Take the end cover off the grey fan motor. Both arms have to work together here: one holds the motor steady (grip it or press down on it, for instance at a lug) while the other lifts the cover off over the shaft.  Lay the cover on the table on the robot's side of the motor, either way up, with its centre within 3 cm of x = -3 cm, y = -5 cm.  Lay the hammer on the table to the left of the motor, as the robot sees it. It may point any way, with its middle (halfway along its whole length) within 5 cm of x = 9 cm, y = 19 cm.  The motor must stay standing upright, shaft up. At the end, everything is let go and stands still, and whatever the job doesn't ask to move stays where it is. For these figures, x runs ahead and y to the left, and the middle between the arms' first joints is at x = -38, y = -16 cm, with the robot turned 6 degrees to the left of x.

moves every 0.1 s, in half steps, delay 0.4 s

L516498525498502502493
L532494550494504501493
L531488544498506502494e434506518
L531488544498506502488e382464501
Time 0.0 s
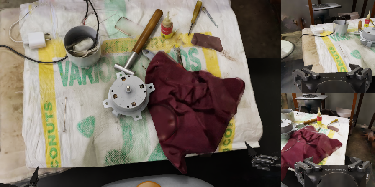C572 R578773309465557574591500542102e593734163 L421774289513556582599500484102e453742149

L539498547491506503489
L552498555491510505492
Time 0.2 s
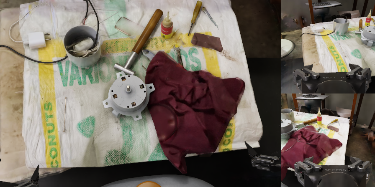C572 R578773309465557574591500542102e593734163 L423775293513559580599500484097e449744151

L540506531493510503500
L537502532493508503489e389450561
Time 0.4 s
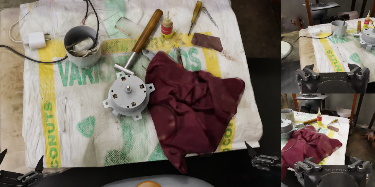C572 R578773309465557574591500542102e593734163 L425773298513559580599500484093e436741152

L537498548491506503489e367442594
L547496558493510505492
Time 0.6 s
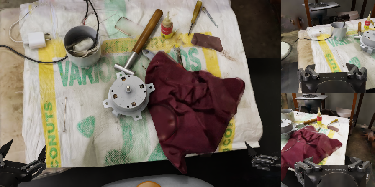C572 R578773309465557574591500542102e593734163 L429772304514561578598501481086e420734154

L530498537495506503500
L532498538495506503492e435468587
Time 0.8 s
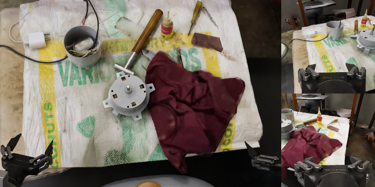C572 R578773309465557574591500542102e593734163 L432772307515562577598500480083e406728161

L541498549493506503492e427462616
L545494558493508505494
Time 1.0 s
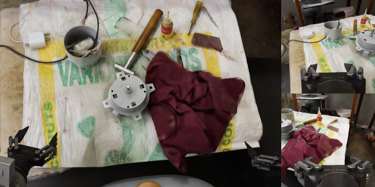C572 R578773309465557574591500542102e593734163 L437772313517565574597501477076e396725170

L530496539495506503500
L532496540495506503494e471476591
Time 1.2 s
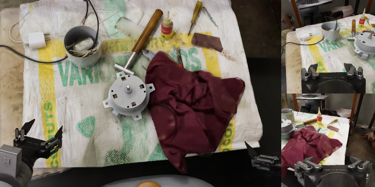C572 R578773309465557574591500542102e593734163 L440772316518566573597501476074e388722180

L541500547491508503494e469466615
L543494560493508505495
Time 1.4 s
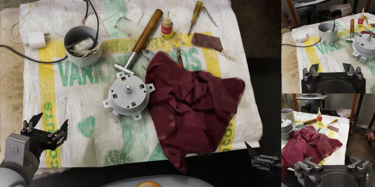C572 R578773309465557574591500542102e593734163 L445772321518569570596501474068e383720191

L526494541495506505500
L534496540495506503494e495476584
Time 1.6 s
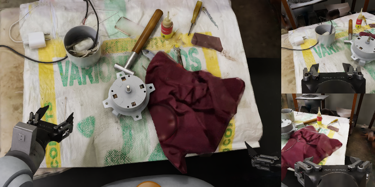C572 R578773309465557574591500542102e593734163 L448772324520570568596500472067e380718201

L539500547493506505494
L550496557493508505500
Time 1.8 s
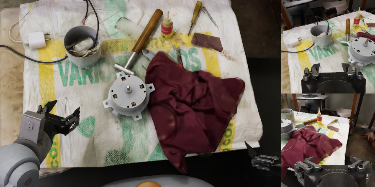C572 R578773309465557574591500542102e593734163 L452771330520572566595501470063e378716211

L532496538495506503500
L528496539495504503495
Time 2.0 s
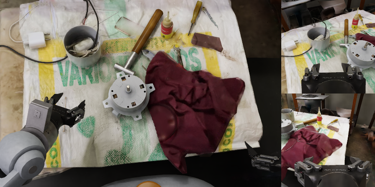C572 R578773309465557574591500542102e593734163 L455771333521574564595501468061e377714221

L539500545493504503495e518464590
L550496557493508505500
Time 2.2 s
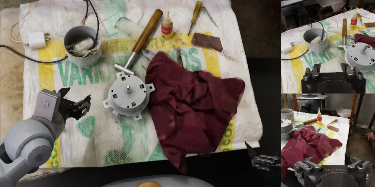C572 R578773309465557574591500542102e593734163 L461771338522576561594501465058e378712230

L528498539495506505500
L528500541495504503494
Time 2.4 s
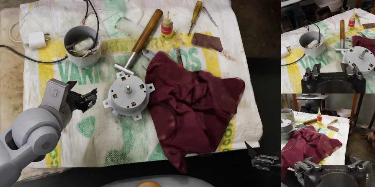C572 R578773309465557574591500542102e593734163 L464771341522577559593501464056e379710239

L539506547491504503494e532458578
L550504557491506505495e544446592
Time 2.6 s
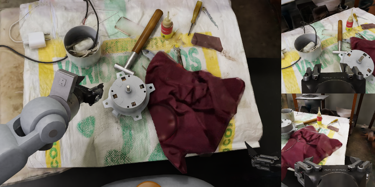C572 R578773309465557574591500542102e593734163 L469771346523579556592501461053e381707247

L524500540497504506500
L522508540497504504495
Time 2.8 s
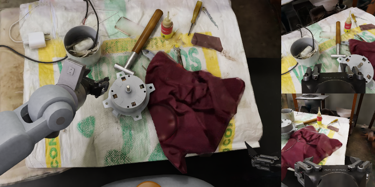C572 R578773309465557574591500542102e593734163 L472771349523580555592501460052e384704254

L533520546493504503500e541478557
L546522556493504503500e556470570
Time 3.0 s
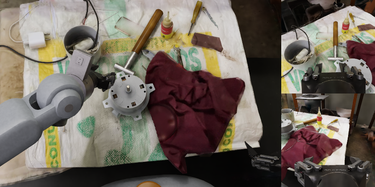C572 R578773309465557574591500542102e593734163 L478771354524583551591500458048e387700262

L524512540
L518520537498500502500
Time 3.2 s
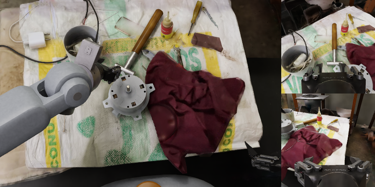C572 R578773309465557574591500542102e593734163 L480772358524583550590500456046e391697268

L524528540e542480541
L528532539498502502500e546472544
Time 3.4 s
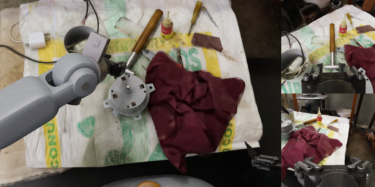C572 R578773309465557574591500542102e593734163 L485774363524585547589500454044e395696273

L515524535
L508514526
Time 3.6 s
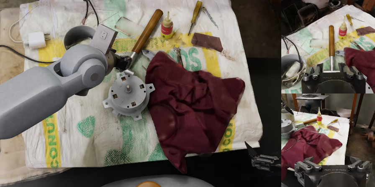C572 R578773309465557574591500542102e593734163 L487775366524585547589500454044e399694278

L509514520498500502500e525474520
L510516514e527464523
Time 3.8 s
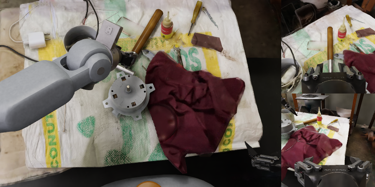C572 R578773309465557574591500542102e593734163 L491779370525585546588499453044e403692281

L503510517
L502510514
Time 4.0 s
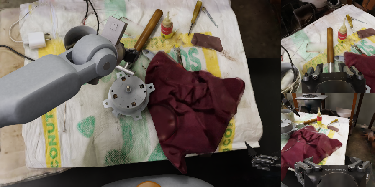C572 R578773309465557574591500542102e593734163 L492780373524586546589500453044e406691284

L504510511e520470513
L507510509e524462516
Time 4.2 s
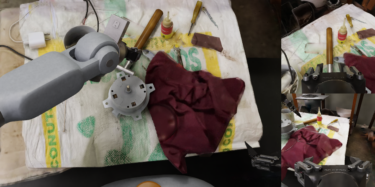C572 R578773309465557574591500542102e593734163 L494782374524586545588499453044e409689286

L498506510
L500506510
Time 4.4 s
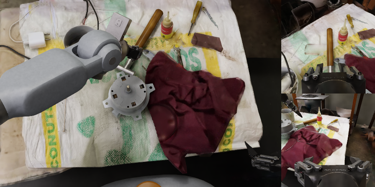C572 R578773309465557574591500542102e593734163 L494782375524586545588500453044e411687287

L503506507500502500500e520474511
L503504505e517474509
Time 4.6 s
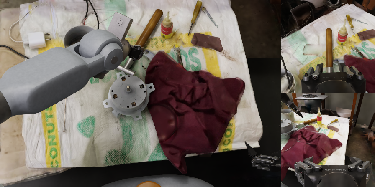C572 R578773309465557574591500542102e593734163 L495784376524586544588499453044e412684289

L493500505
hold
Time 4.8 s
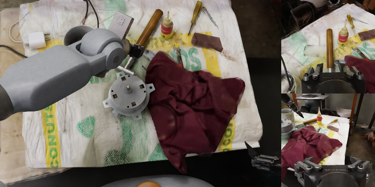C572 R578773309465557574591500542102e593734163 L495784377524586545588500453044e414682290

hold
hold
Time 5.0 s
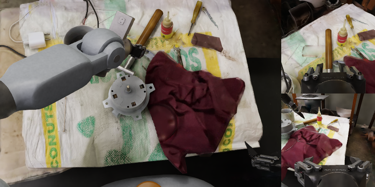C572 R578773309465557574591500542102e593734163 L496785377525586544588499452044e415681290

L506518511500500500492
L513538522500500500492
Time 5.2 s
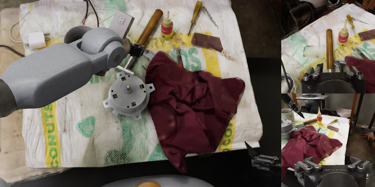C572 R578773309465557574591500542102e593734163 L495785377524586544588500453044e416680290

L513552522498500502491
L509552522498500502495e539516521
L505540519e534510516
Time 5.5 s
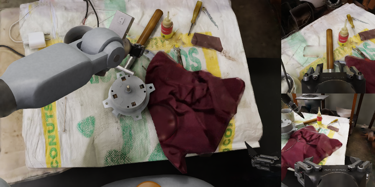C572 R578773309465557574591500542102e593734163 L496785378524586545588500452042e417681291

L501534516
L502526512
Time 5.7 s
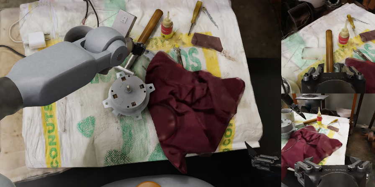C572 R578773309465557574591500542102e593734163 L497790381524586544588500452036e420683293

L503522507
L502512502500500500467
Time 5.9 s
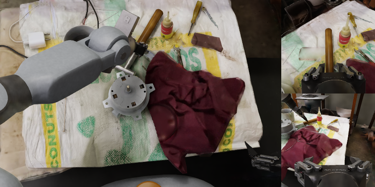C572 R578773309465557574591500542102e593734163 L499794383525586544588500452034e423684295

L500506500500500500467
L500502500500500500476
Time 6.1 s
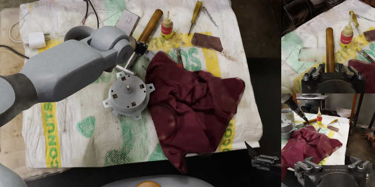C572 R578773309465557574591500542102e593734163 L499797384524586544588500452033e425685295

L500504498500500500476
L500504498500500500476
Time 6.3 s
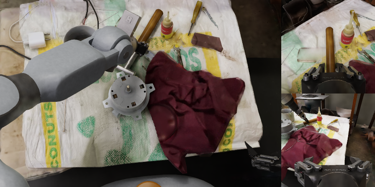C572 R578773309465557574591500542102e593734163 L499798385524586544588500452025e426686296

L504498503
L505492509
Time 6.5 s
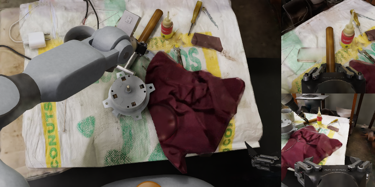C572 R578773309465557574591500542102e593734163 L499798385524586544588500452025e426686296

L506484511
L508476513e514478504
L506454511e506464501
L502438511
L499416508
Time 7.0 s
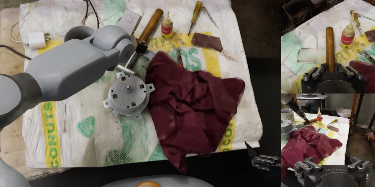C572 R578773309465557574591500542102e593734163 L499798385524587544588500452025e427686296

L499400506
L502386511
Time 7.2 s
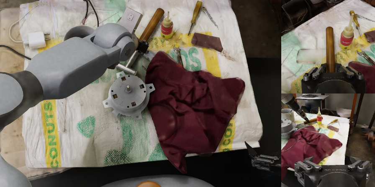C572 R578773309465557574591500542102e593734163 L500795386524587543588499452025e428683296

L503388509
L503408507
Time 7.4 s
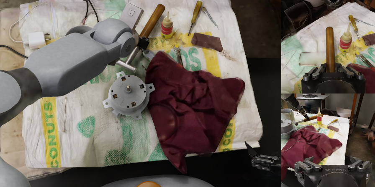C572 R578773309465557574591500542102e593734163 L500789385524587543588500452025e427679296

L501424506
L501458504e507460493
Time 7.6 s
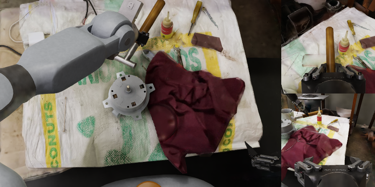C572 R578773309465557574591500542102e593734163 L500778386524587543588500452025e425674295

L501478506e509472497
L497492504
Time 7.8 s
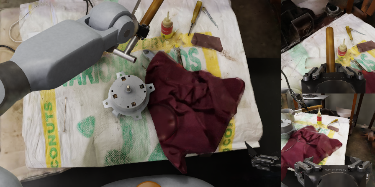C572 R578773309465557574591500542102e593734163 L500769386524587543588500452025e424669293

L499494504
L501492504
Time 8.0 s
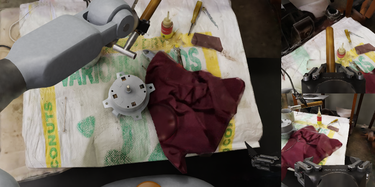C572 R578773309465557574591500542102e593734163 L500765386525587544588499452025e425666293

L499492504
L499492504
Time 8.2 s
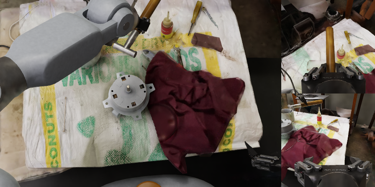C572 R578773309465557574591500542102e593734163 L500765386524587544588500452025e425665293

L500494502
hold
hold
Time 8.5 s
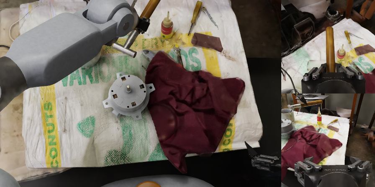C572 R578773309465557574591500542102e593734163 L500765386524587544588500452025e425664292

hold
hold
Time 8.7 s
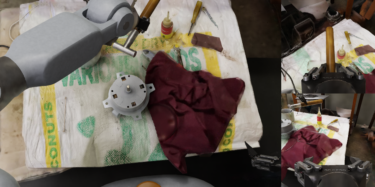C572 R578773309465557574591500542102e593734163 L500764386524587544588500452025e425664292

L477500482500498500490
L453502466500496500490
Re527476496 L438504458500494500490
Re535470496 L441506452498494500490e459466465
R499504496 L443506450498496500490e463462464
